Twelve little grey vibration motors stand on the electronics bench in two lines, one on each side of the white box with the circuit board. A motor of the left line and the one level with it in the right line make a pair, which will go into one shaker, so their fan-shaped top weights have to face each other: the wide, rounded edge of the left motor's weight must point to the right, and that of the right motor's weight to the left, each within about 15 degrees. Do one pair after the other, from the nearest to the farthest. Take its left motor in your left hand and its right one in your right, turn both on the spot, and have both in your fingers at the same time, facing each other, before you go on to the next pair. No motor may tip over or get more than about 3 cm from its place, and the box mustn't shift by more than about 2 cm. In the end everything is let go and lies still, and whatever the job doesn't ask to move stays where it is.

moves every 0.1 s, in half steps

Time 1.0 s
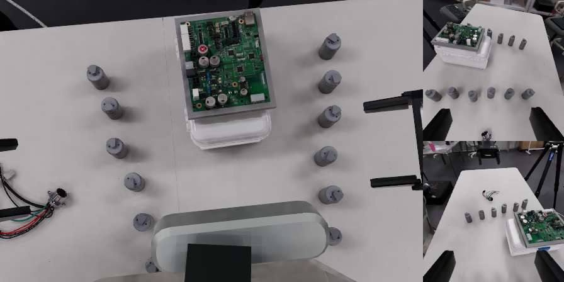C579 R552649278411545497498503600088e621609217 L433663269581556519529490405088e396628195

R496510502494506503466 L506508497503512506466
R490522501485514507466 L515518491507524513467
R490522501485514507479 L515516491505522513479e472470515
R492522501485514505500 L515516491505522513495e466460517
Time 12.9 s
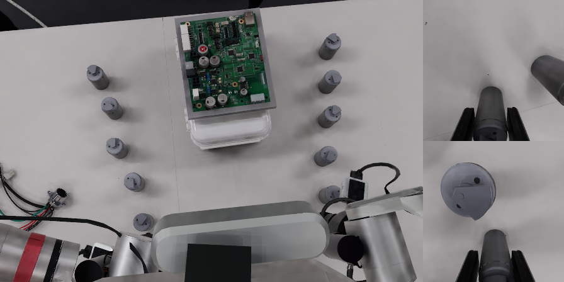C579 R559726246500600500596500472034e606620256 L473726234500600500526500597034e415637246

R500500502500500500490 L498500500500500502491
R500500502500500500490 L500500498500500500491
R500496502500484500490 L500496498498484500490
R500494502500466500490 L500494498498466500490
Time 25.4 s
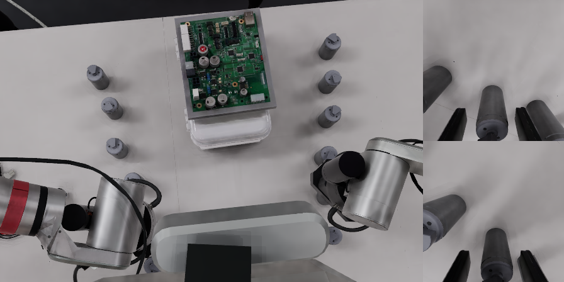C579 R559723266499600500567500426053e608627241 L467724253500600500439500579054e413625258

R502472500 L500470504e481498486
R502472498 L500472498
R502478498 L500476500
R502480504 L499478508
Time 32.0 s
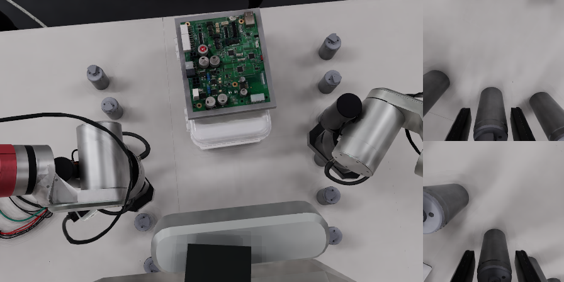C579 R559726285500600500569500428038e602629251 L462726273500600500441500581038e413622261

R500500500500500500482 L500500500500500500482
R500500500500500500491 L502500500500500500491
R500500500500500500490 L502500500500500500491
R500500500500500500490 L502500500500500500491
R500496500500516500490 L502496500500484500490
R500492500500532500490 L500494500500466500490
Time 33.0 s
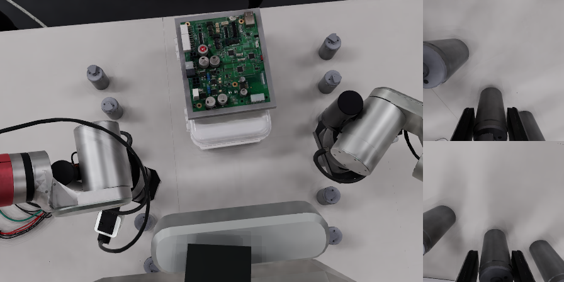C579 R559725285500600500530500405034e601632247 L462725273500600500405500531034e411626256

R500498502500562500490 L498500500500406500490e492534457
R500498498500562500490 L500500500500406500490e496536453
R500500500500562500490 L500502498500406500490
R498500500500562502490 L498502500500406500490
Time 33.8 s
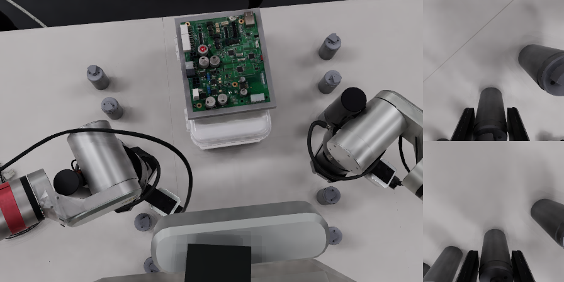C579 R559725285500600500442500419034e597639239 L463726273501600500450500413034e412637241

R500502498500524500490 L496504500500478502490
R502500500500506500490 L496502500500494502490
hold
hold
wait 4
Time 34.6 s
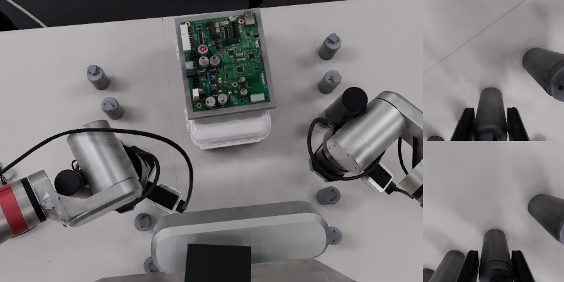C579 R559725285500600500437500423034e596640237 L462726273500600500456500410034e412638241

R500498500500500500521 L500498500500500500521
R500496500500500500521 L500496500500500500521
R500486500500500500515 L500486500500500500515
R502476500 L498476500
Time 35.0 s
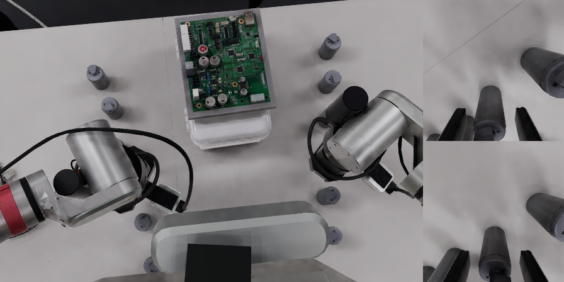C579 R558723285499600500437500423054e596640237 L462724273500600500456500410054e412637241

R502470500 L500470502e484478519
R502470500 L500470502e484476523
R502476500 L500476504
R503478508500498500500 L495478506
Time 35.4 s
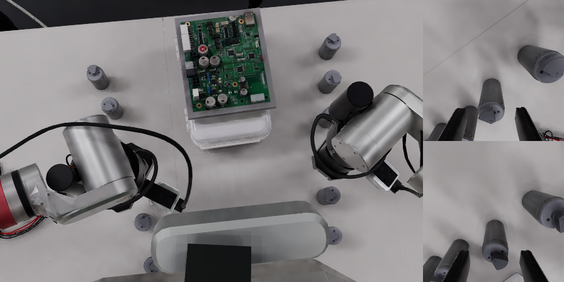C579 R559718285499600500437499423054e598638237 L462719273500600500456500410054e409634244

R505476513 L493478509
R503482514 L495484512e490478521
R502486516 L495486514e491474527
R502484520 L490484519
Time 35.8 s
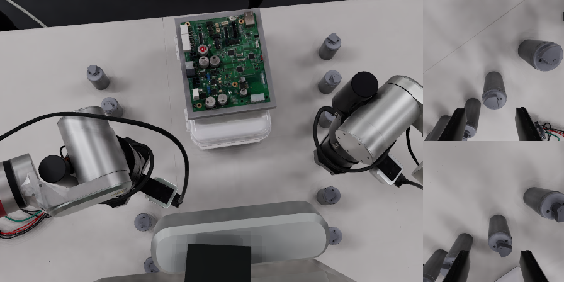C579 R559715288499600500437499422054e599637239 L461715275500600500456500410054e407630247

R505482527500498498500 L490482521
R505482527 L490482521
R504488520 L492488517
R504488518 L490488517e494474522
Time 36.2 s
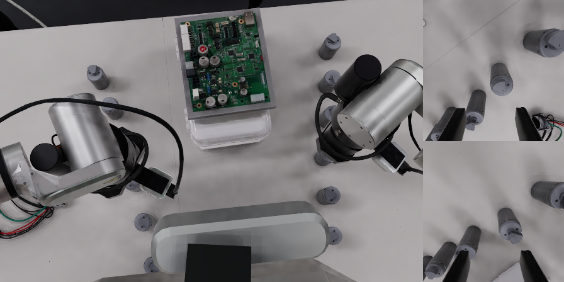C579 R559712292499600500438499422054e598636243 L459712279500600500456500410054e406628249

R506486523 L488486519e492470525
R505482529502498500500 L486484525
R505482527 L488484523
R506488519 L490488517
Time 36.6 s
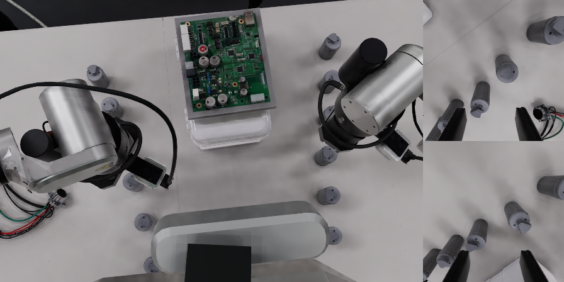C579 R560709297499600500439499421054e598635246 L457710282500600500456500410054e405624253

R505494511 L495494510
Le499490508
Le499490508
hold
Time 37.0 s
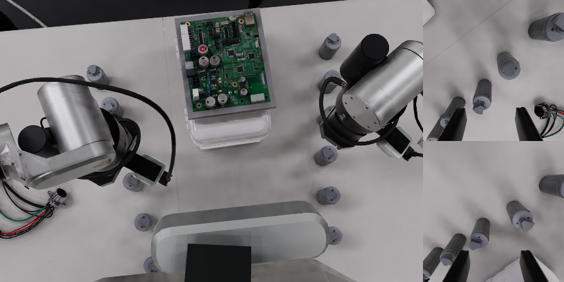C579 R560708298499600500439500421054e598635246 L456709284500600500456500410054e405622254

hold
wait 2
R501508508 L495510508
R502518516500498500500 L493518513
R498522518 L495520516
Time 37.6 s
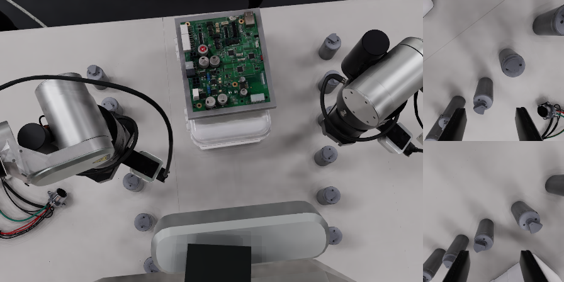C579 R561710300500600500439500421054e597635248 L455711286500600500456500410054e405622254

R498522518 L496520516
R498522520500498500500 L494520518
R498520518 L495518516
R497518514 L497520512
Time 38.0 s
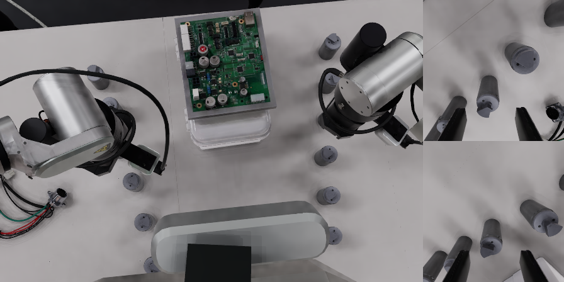C579 R562714304500600500440500420054e594636250 L453715289500600500456500410054e407624255

R497520510 L499520508
R497520508 L502518504
R497514506 L502514502
R496514504500496500500 L502514498
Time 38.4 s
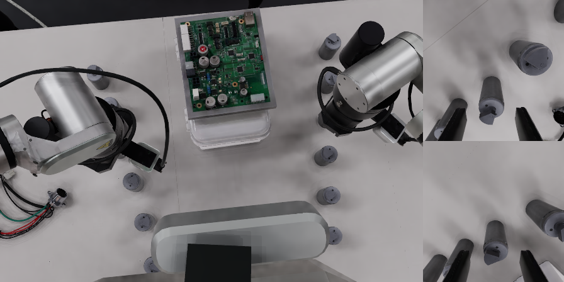C579 R562717305500600500440500420054e593637251 L453718290500600500456500410054e409625255

R494516501 L502514498
R494516499 L502516498
R496514500 L502514500
R496512500500498502500 L502512498
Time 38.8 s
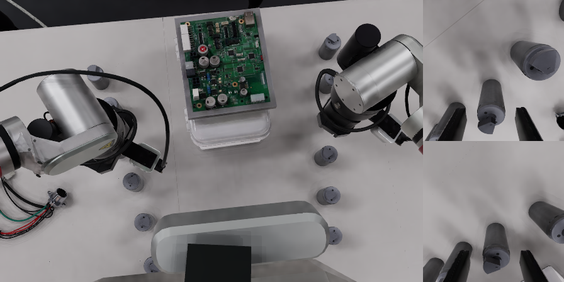C579 R562720305500600500441500419054e591637252 L453721290500600500456500410054e410626255

R496510500 L502510498500504500500
R494510499500498500500 L502510498
R494510499 L502510498
R494510499 L502508498
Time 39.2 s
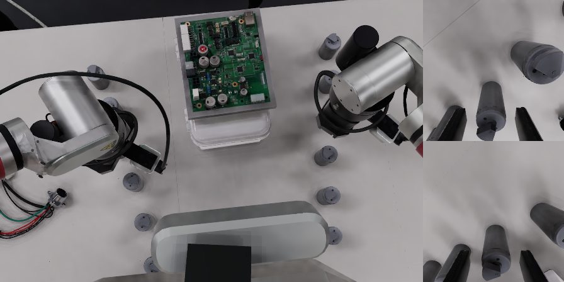C579 R562722305500600500442500419054e591638252 L453723290500600500455500411054e411627255

R496508500502498502500 L502508498
R496508500 L502508500
R498508498 L502506498
R496508498 L502506498
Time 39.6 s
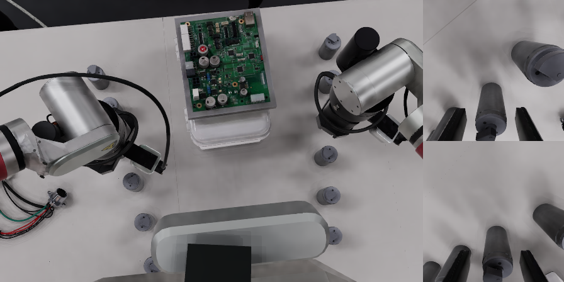C579 R562723306500600500442500418054e590638252 L453724290500600500455500411054e411627255

R494508497500498500500 L502506498
R496508498 L502508498
R496506500 L502508498
R496506500 L502506498
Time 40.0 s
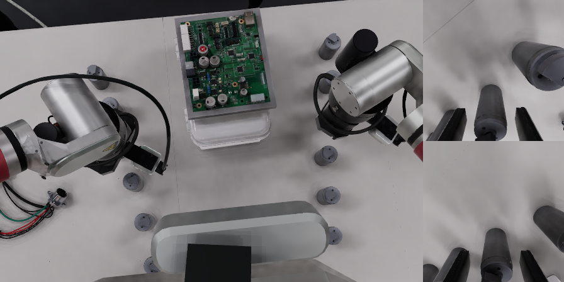C579 R562724305500600500443500418054e590638252 L453725290500600500455500411054e412628254

R494508499 L502506500
R494508499500498500500 L502506500
R496506500 L502506498
R496504502 L502504498
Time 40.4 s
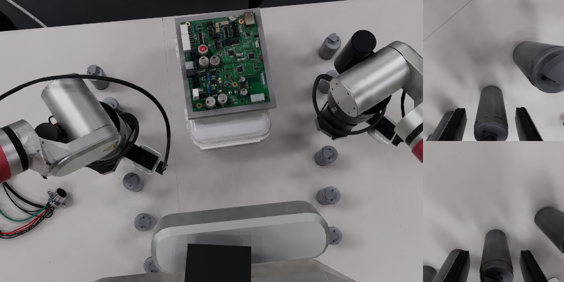C579 R562725305500600500443500418054e589639252 L453726290500600500455500411054e412628254

R496502500
R494502499
R494502499
R494502499
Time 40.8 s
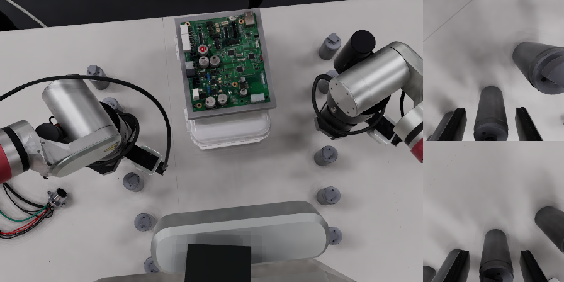C579 R562725305500600500444500417054e589639252 L453726290500600500455500411054e413628254

hold
hold
hold
R500500500500500502470 L500500500500500500470
R500500500500500502470 L500500500500500500470
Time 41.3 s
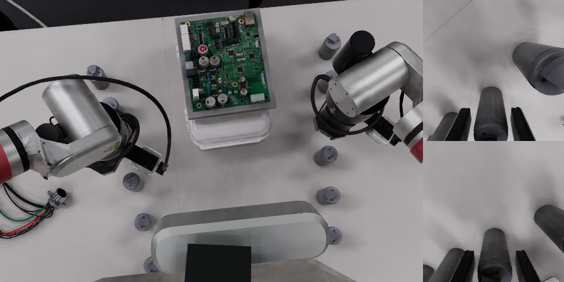C579 R561725305499600500444500417038e589639252 L453726290500600500455500411039e413629254

R502500500500500500481 L500500500500500500481
R502500498500500500490 L500500500500500500491
R502500498500500500490 L500500500500500500491
R502500500500500500490 L500500500500500500491
R502498500498482500490 L500496500500516500490
R502494500500466500490 L500494500500534500490
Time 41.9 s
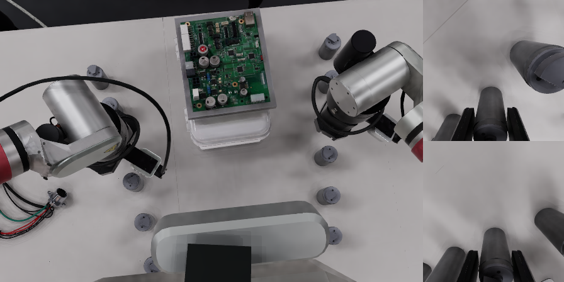C579 R561725305499600500448499414034e589639252 L453726290500600500450500413034e413628255

R502494500500434500490 L500494500500558500490
R498494504502404500490 L500494502500578500490
R497494506502396500490 L498494502500584500490
R498494504500396500490 L498494504500584500490
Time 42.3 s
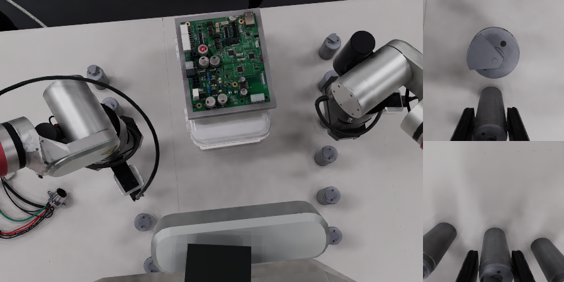C579 R562725305500600499508499400034e592635255 L453725290500600500413500450034e412625257

R498496504500396500490 L498496504500584500490
R498498504502396500490 L500498504500584500490e497492506
R498498504502398500490 L498498502502582500490e498494504
R498498504500396500490 L498500502500582500490
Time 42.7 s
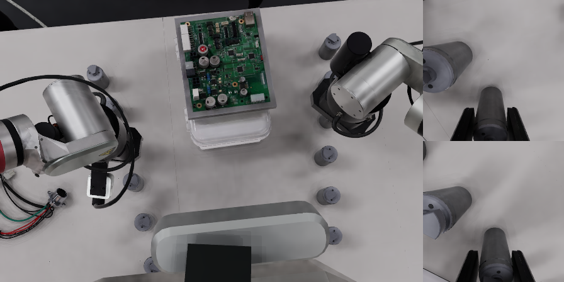C579 R562725305500600499582499443034e594631260 L453725290500600500402500520034e412623259

R498500504500396500490 L498500502500584500490
R500500504502398500490e501492510 L497500506500582500490
R500500504500426500490 L498500502500562500490
R498502504500454502490 L498502504502544500490
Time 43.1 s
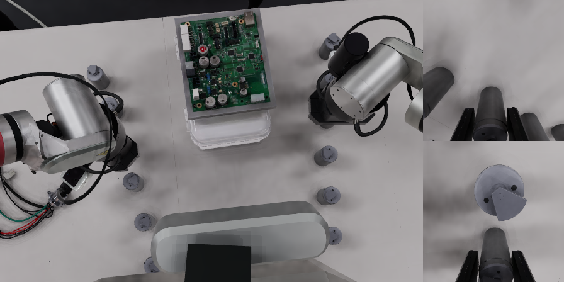C579 R562725305501600499600499502034e594629262 L453726290500600500425500567034e413620262

R496502504500478502490 L500500502500522500490
hold
hold
hold
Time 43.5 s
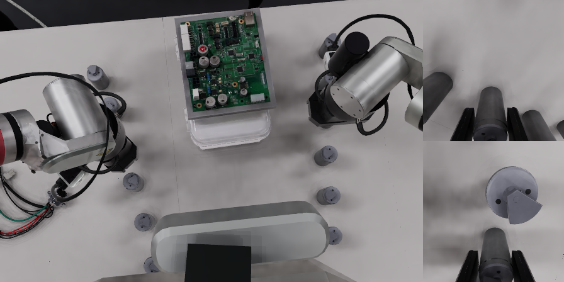C579 R562725305500600499600500508034e594628262 L453726290500600500429500571034e413620262

hold
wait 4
R500498500502500500521 L500500500500500500521
R500496500502500500521 L500498500500500500521
R502486498500496500514 L500486500500496500515
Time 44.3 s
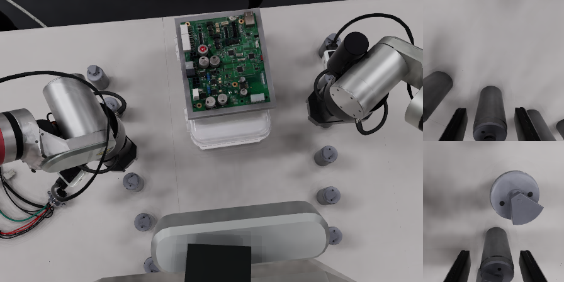C579 R561724306500600500600500509053e594628262 L453725290500600500429500570053e413619263

R502478500500494500500 L500474500500494500500
R502472500500492500500 L498470502502492500500
R502470502500492500500 L500470502500492500500
R502476502500494498500 L498476502
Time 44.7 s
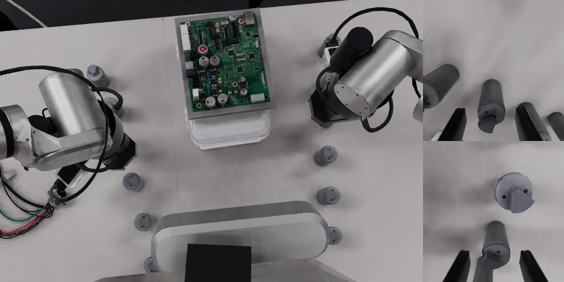C579 R561720305500600500599500514053e597625263 L453720290500600500426500567054e411616263

R501478506500494498500 L497478510500494500500
R503476510500492500500 L495478514500492500500
R503482508 L497484512
R503486514500496500500 L497486514502494500500
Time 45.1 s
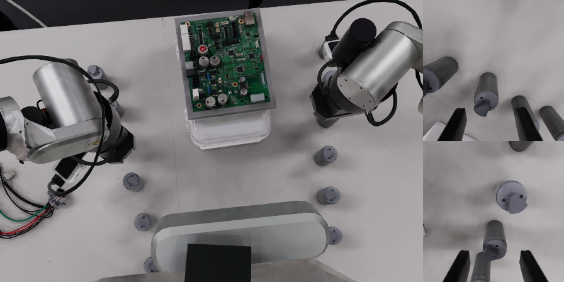C579 R561716307500600500598500519053e597623264 L453716293500600500423500564054e410614264

R502484518500494500500 L496484518500492500500
R504482524500494500500 L496482524500492500500
R506482523500494498500 L494482526500494500500
R504486518 L492486519500494500500
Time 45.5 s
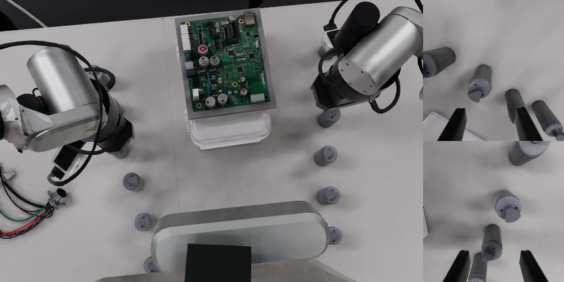C579 R561713311500600500597500523053e596622266 L452713297500600500420501560054e410613265

R502488518500494500500 L492488521502494500500
R502486520500492500500 L492486521500492500500
R500484524500494500500 L494482526500492500500
R500484522500494500500 L494482526502492502500
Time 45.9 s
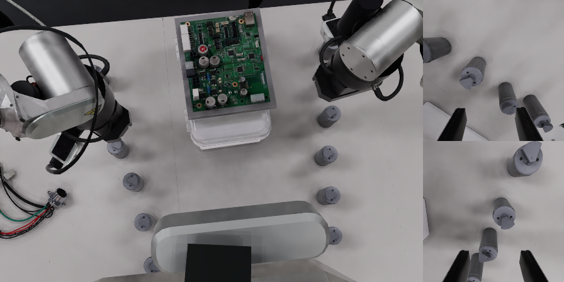C579 R562710316500600500596500528053e595621268 L451710301500600500417500556054e410611266

R500486518 L494488520502494502500
R501494508 L497494510
hold
hold
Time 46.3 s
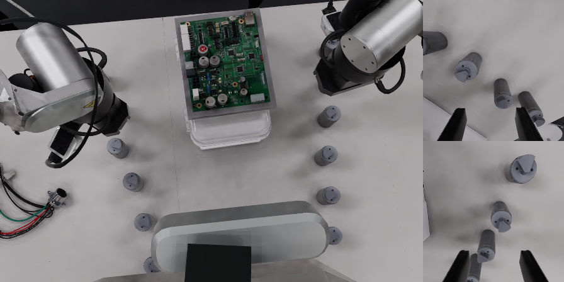C579 R562709317500600500596500529053e594620269 L451708303500600500416499554054e411611266

hold
R499508508500494500500 L499510508498498500500
R500516516500490500500 L498518516498496500500
R500520520500492500500 L498522520
R500520520500492500500 L498522520500496498500
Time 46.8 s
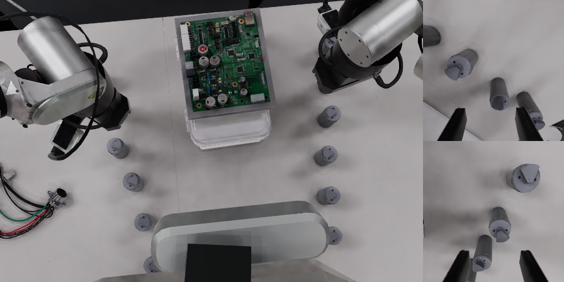C579 R562712320500600500594500535053e591621271 L450712306500600500415500553054e414613267

R500518520500492500500 L498522518500494498500
R500516518500494500500 L496520516
R499518512500494500500 L499520512500496500500
R499518508500494500500 L499518510
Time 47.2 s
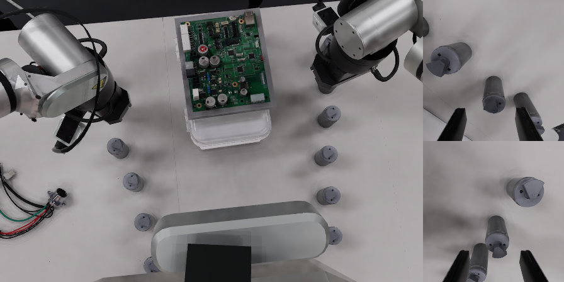C579 R562715323500600500592500540053e586623273 L450715310500600500414500550054e417615268

R499518508500494500500 L499518508500496500500
R499514508 L497516506
R500512504500492500500 L500516502500494500500
R500512502500486500500 L500516500500492500500
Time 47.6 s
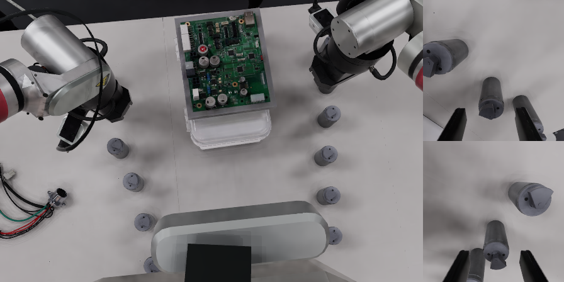C579 R562718324500600499589500545053e584624273 L450718311500600500412500547054e419617268

R500510500500486500500 L502514500500492500500
R500510500502488500500 L500514500500494500500
R500510500502490500500 L500512500500494498500
R500510498500490500500 L500512498
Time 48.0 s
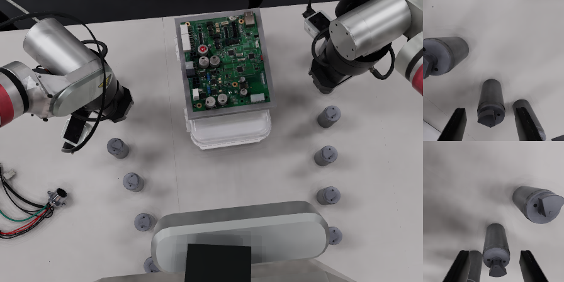C579 R562720325500600500585500553053e583625273 L450721311500600500410500544054e421619267

R502508498500492500500 L500510498500496500500
R502508500500494500500 L500510498500496500500
R500508500500494500500 L498510500500496500500
R498508500500494500500 L498508500500496500500
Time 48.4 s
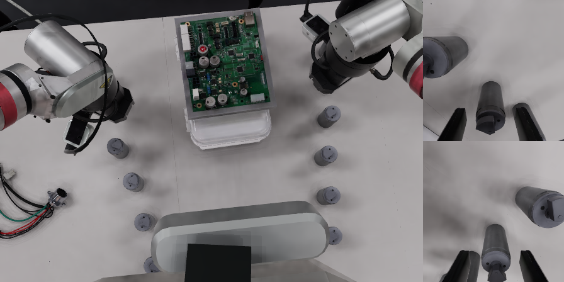C579 R562722324500600500582500557053e581626273 L450722311500600500409500541054e422620267

R500506502500494500500 L502506500
R500506500500494500500 L502508498500496500500
R500504500500494500500 L500508498
R500506500 L500508498500496500500
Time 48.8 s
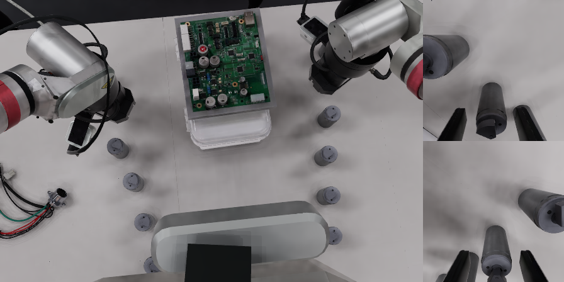C579 R562723324500600500580500560053e580626274 L450723311500600500408500539054e423621267

R500506502500496500500 L500508500
R498506502500494500500 L500508500
R500504502500494500500 L498506498500496500500
R500506500500494500500 L500506498
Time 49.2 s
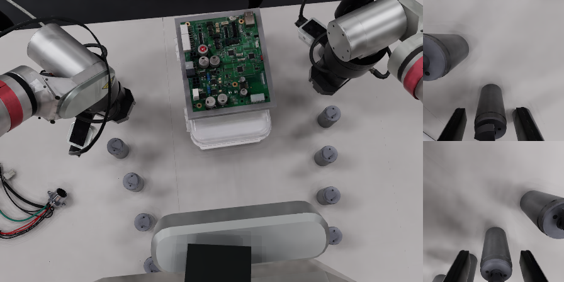C579 R562724324500600499577500564053e579627274 L450725311500600500407500537054e424622267

R500506500502494500500 L500508498
R498504500 L500508500500498500500
L500504500
hold
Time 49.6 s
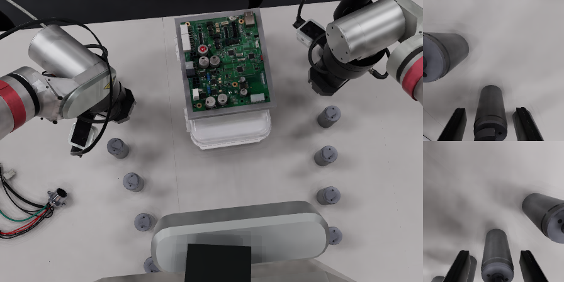C579 R562725325500600500576500565053e579627274 L450725311500600500407500536054e425622267

hold
hold
hold
R502500500500498500470 L500502498500500500470
R502500500500498500470 L500502498500500500470
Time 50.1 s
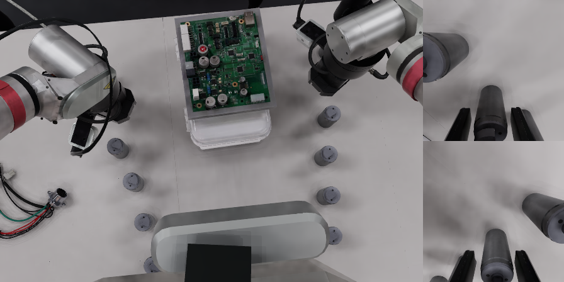C579 R562725325500600500575500566038e579627274 L450725311500600500407500536039e425622267

R502500500500500500482 L500502498500500500481
R502500500500500500491 L500500500500500500491
R502500500500500500490 L500500500500500500491
R500500500500500500490 L500500500500500500491
R500498500500518500490 L500498500500482500490
R500494500500534500490 L500494500500466500490
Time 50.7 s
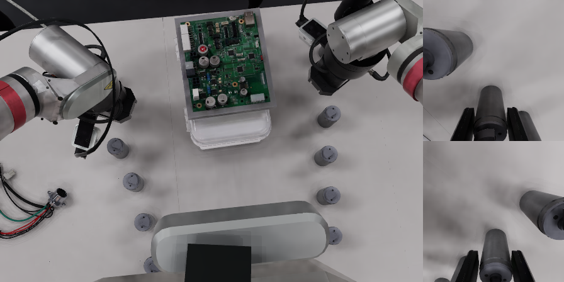C579 R562724324500600500581500558034e579627273 L450725311500600500404500527034e424622267

R500494500500564500490 L498494500502448500490
R498496502500588500490 L496494502502434500490
R498498500498596500490 L496496502500430500490
R494498499500596502490 L496496504500430500490
